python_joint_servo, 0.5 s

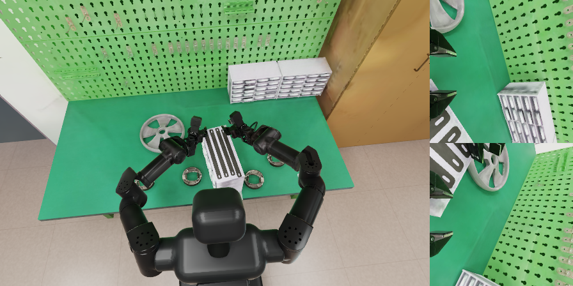R joints -78 -37 96 -78 -81 13 -6, 682 -90 242, 72 49 -48, 60 -79 9, 46. L joints -61 29 -67 -84 77 32 37, 673 59 241, 84 -22 -50, -30 -95 -8, 45. Camera -119 5 1371, 52 -2 -85, -6 -100 -2
right.servo_j([-1.362, -0.653, 1.679, -1.354, -1.405, 0.232, -0.100])
right.gripper.move(0.046)
left.servo_j([-1.062, 0.511, -1.178, -1.464, 1.343, 0.564, 0.640])
left.gripper.move(0.045)

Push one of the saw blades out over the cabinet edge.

right.servo_j([-1.354, -0.732, 1.687, -1.483, -1.410, 0.238, -0.151])
left.gripper.move(0.046)
